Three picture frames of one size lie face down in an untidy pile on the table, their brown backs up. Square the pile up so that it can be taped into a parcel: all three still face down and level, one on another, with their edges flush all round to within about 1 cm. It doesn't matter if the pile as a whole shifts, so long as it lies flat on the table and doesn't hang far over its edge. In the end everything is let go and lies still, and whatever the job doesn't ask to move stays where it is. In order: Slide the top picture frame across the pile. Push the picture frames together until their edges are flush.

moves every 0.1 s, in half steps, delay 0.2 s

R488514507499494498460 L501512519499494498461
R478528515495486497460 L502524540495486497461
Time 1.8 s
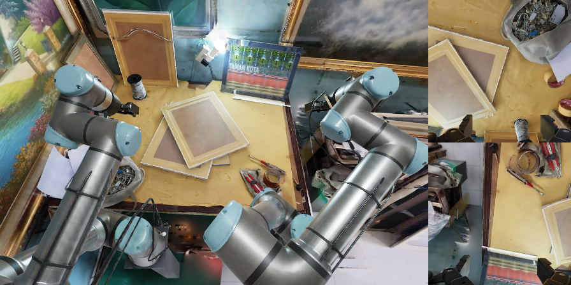C555 R601658399500586550400502498088 L421663394500589546400500498088

R453562529489470493460 L505550586489470493461
R431590542482456489490 L507574624484456490490
R414614552479446486476 L507592655481444487474
R404628558477438484492 L509606674479438484489
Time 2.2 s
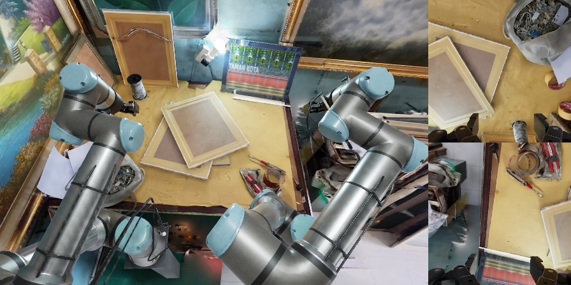C555 R598662401498588548401503490057 L422667400498590543400502491059

R400638561475436483500 L509616682477434484500
R398642560475434483500 L508622684477432484500
R398646558475432483500 L508626684477432484500
R400650559476432481500 L510630684478432482500
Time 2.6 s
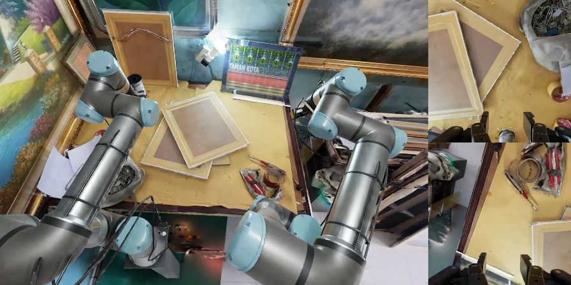C555 R587677408493592538407507465048 L423679421494594533406506465048

R403652555476432481500 L511634682478432482500
R405654554474432481500 L511636682478432482500
R408658553474432481500 L510642678475432483500
R410660551473432483500 L510644676475432483500
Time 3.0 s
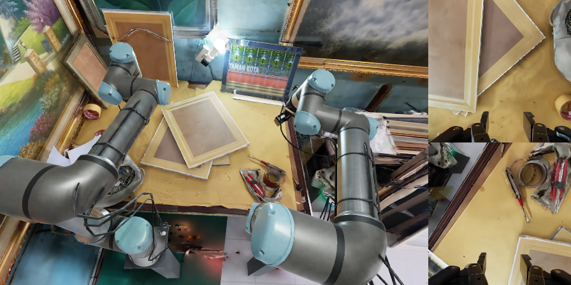C555 R575695416491596526421509440048 L424695443493597522420508440048

R415662548473432483500 L510652670475432483500
R420664545475432483500 L509656664475432483500
R427666543475432483500 L509664655475432483500
R432670538475432483500 L509670649475430483500
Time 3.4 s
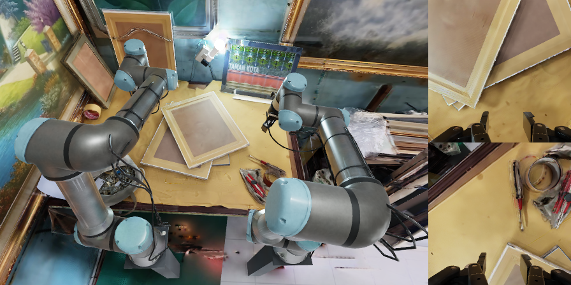C555 R565714422493599513441506419048 L426712464495599510441506419048

R444666533481448487500 L508674630481446487500
R451662529486462490500 L505674615488462491500
R463644522493478494500 L505660586493478494500
R473630516497488497500 L502646565497488497500
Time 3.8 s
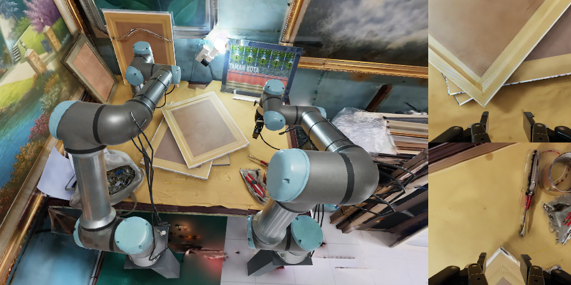C555 R557734426497600502464501407048 L427732481500600500464500407048

R483602508499494498500 L502616542499494498500
R491578504 L502590525
R496550501 L500560515
R498530499 L500536508
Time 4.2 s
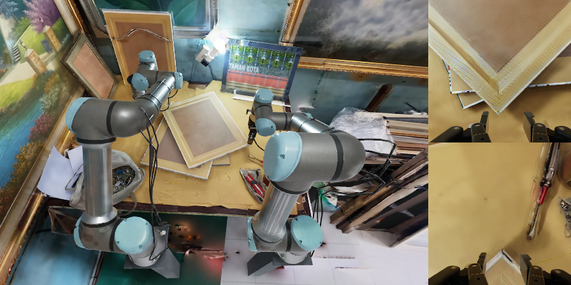C555 R554749428498600501468500405048 L427748488502600499468500405048

R498518499 L499520504
R498510499 L499512502
R500504500 L500506500
hold
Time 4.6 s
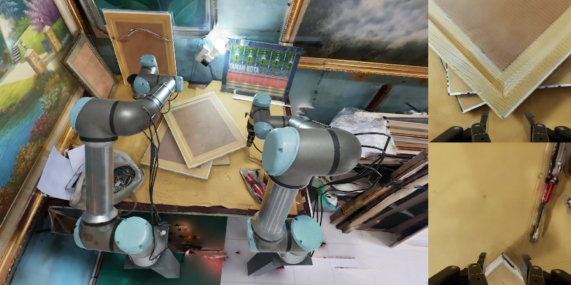C555 R554752428498600501469500405048 L427752489502600499469500405048

hold
hold
L501496498
L500496500
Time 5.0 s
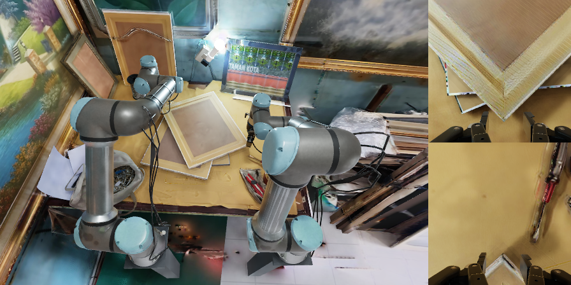C555 R554753428499600500469500405048 L427753489502600499469500405048

L500496500
L500494500
L500494500
L500494500
L500494500
R497508503 L503500505
R495516505 L504506509
R493530504 L506520510
R493544502 L506534508
R489538501 L512532503
R485530500 L515524500
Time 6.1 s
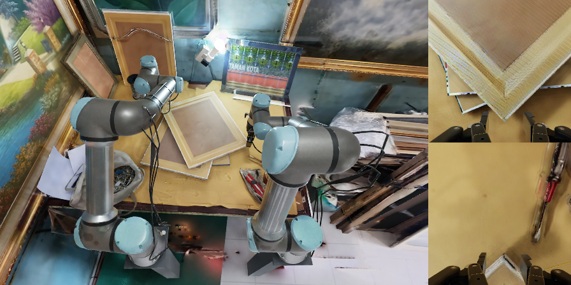C555 R554754429498600501469500405048 L427754490502600499469500405048

R483520502 L516518496
R483512502 L518512494
R487502503 L514502495
R491492502 L511496497
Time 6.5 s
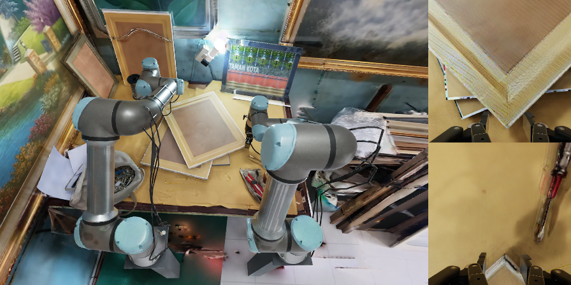C555 R552757429498600501469500405048 L429757490502600499469500405048

R479490484499506502500 L509492506500506500500
R468490465499512502500 L509490515500514500500
R443490434499524502500 L511490528500524500500
R421494405499532502500 L512492540500534500500
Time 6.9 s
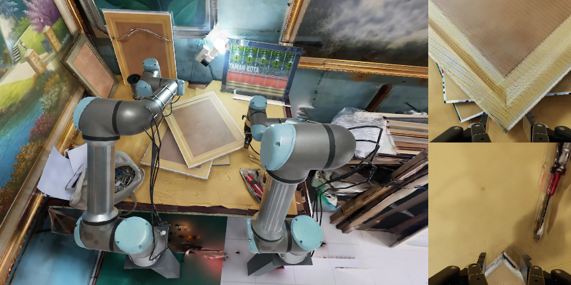C555 R551757428499600500467500405049 L429757490502600499468500405048

R401496386500540500500 L517498546500542500500
R388498376502544501500 L522500549500546500500
R380498374502546501500 L527500546500548500500
R373498374502548501500 L534502546500550500500
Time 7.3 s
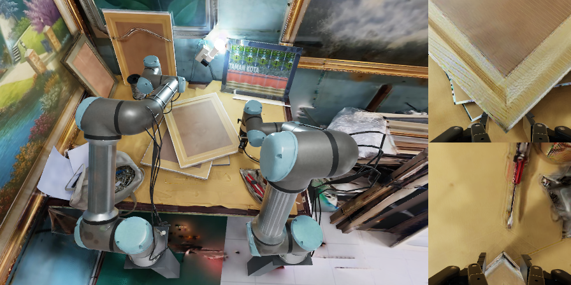C555 R542756417499600500455499411049 L430756495501600499455500411048

R369498377502548501500 L537502541498550499500
R364498380502548501500 L542502538498550499500
R360498385502548501500 L545502532498550499500
R357498389502548501500 L549502527498550499500
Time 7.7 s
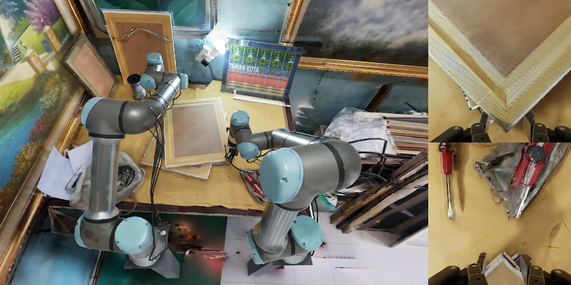C555 R527756401499600500438500422049 L432756500501600499438500421048

R354498394503548503500 L552502522498550499500
R350498399503548503500 L555502518498550499500
R371498417503542503500 L548502513498542499500
R390498437502534501500 L541502509500536500500
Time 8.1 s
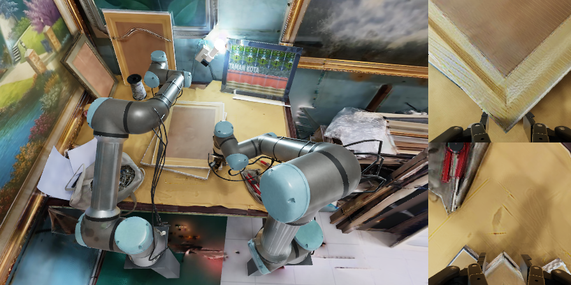C555 R510756388500600500423500436049 L438756504501600499424500435048

R424500458502524501500 L530506504500524500500
R453504475502514501500 L520508501500516500500
R474508489502508501500 L515510500500508500500
R487510495 L508510500
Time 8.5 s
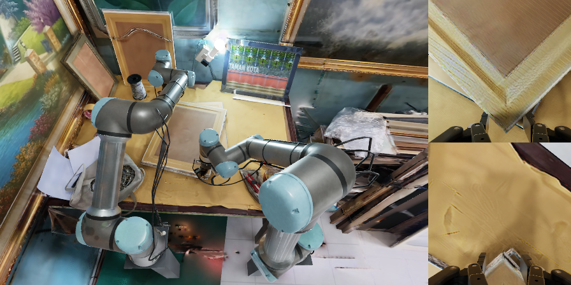C555 R498756380499600501416500446049 L442756505501600499416500446048

R498510493 L500510506
R505508487 L496510514
R508518486 L495518513
R509526482 L494524515
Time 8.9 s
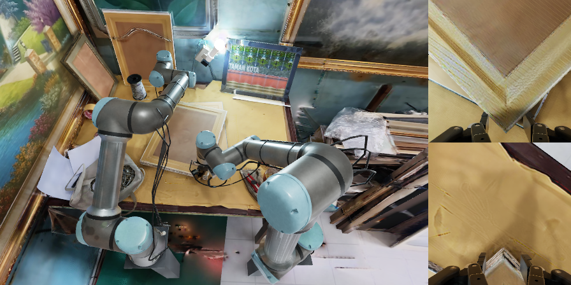C555 R497757380499600502415500448049 L442757505500600499415500447048

R506534485 L493526511
R503538490 L496526507
R502532494 L499518502
R499524498 L501512498
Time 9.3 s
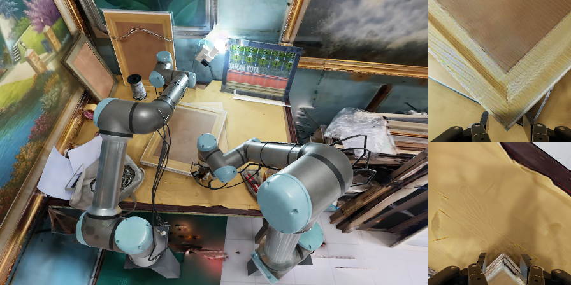C555 R498760378499600502415500448049 L442759507500600498415500448048

R497516503 L503508495
R495510505 L504506491
R497508505 L506502491
R497504505 L506500493
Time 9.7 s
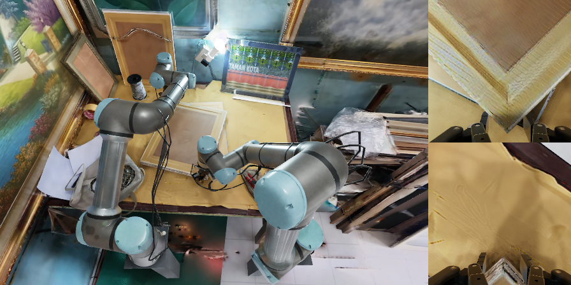C555 R498762378499600502415500448049 L442761506501600498415500448048

R497504503 L505500495
L505500497
hold
hold
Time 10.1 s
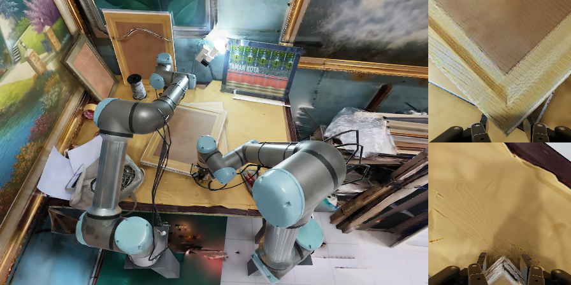C555 R497762379499600502415500448049 L442761506500600499415500447048

hold
hold
hold
hold
hold
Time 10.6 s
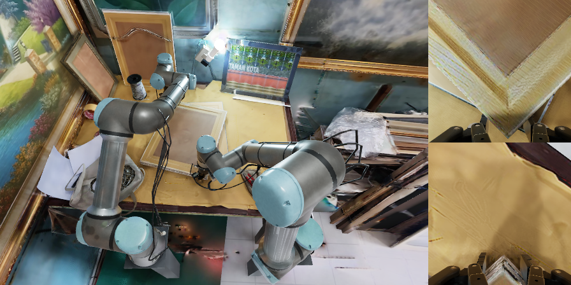C555 R497763379499600502415500448049 L442761506500600499415500448048

hold
R501494498500500500488 L500498500500500500488
R501490498500500500488 L500498500500500500488
R501490498500500500488 L500498500500500500488
R500490500 L500498500
R499490502 L501500498498500499494
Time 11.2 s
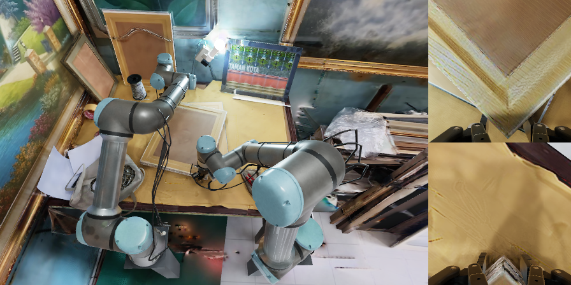C555 R497762378499600501415500448040 L442761506500600499415500448042

R497490503 L501500498498500499495
R497484503 L501492496498500499495
R495478503 L504486493
R507478512501496502500 L499484496500496500490
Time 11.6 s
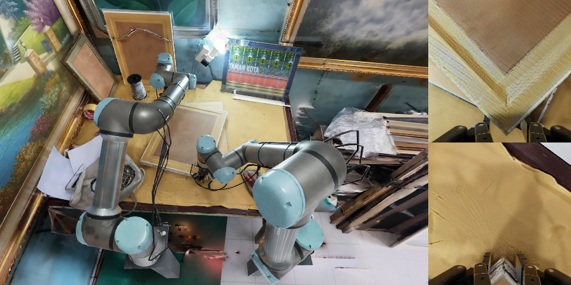C555 R498762378500600501415500448037 L442760506500600499415500448041

R521478524501492502500 L495484497500492500490
R543482542501486502500 L486486498500486500500
R564486558501480502500 L478490498500480500500
R578488572504476501500 L473494499499474498500
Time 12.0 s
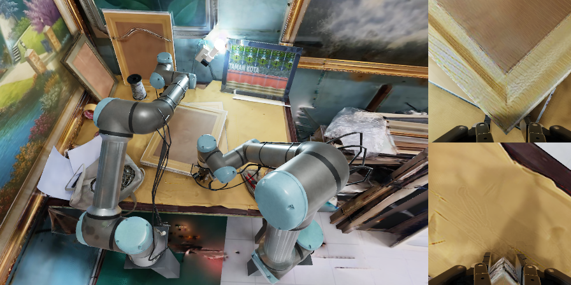C555 R499761378500600500416500446037 L442759505500600499416499446040

R587490580504472501500 L471494499499472498490
R591490588504470501500 L470496496499470498490
R592490592504470501500 L472496495499470498490
R591490594503470503500 L473496493498470499490
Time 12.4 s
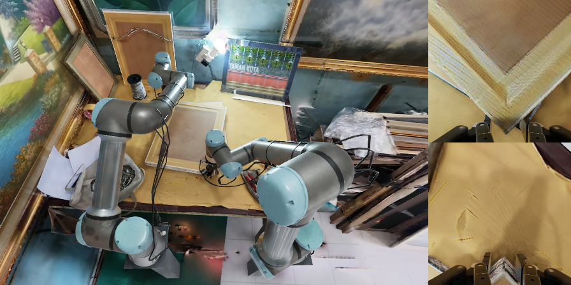C555 R509760385500600500422500438037 L438759506500600499422500437040

R591490596503470503500 L476496490500468500490
R575490586503474503500 L482496491500474500490
R560490573503478503500 L486496492500478500490
R537496555503484503500 L491502494501486498490
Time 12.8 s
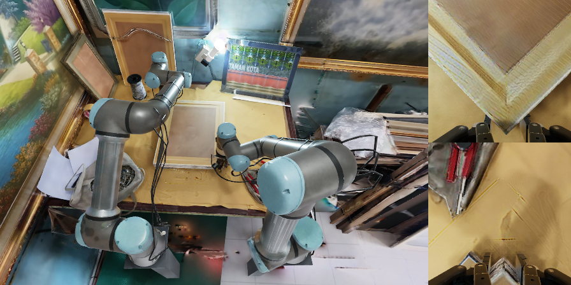C555 R521760394500600500430499428037 L435759505501600499431499428039

R521504538503490503500 L495506495501490498490
R508504527503494503500 L499506496
R501502519 L503504497
R500500500500500500500 L500500500500500500490
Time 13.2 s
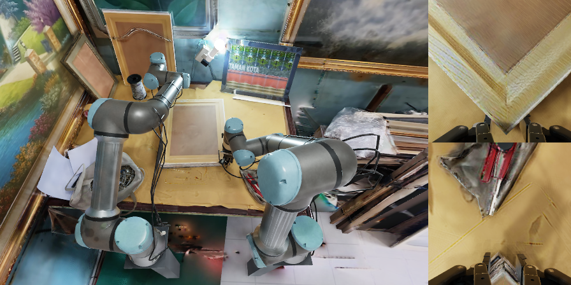C555 R525761399499600499435499424037 L433760504500600499435500424039

L500500500
R501498498 L498498501
R501488498 L498488501
R498488499 L499478502
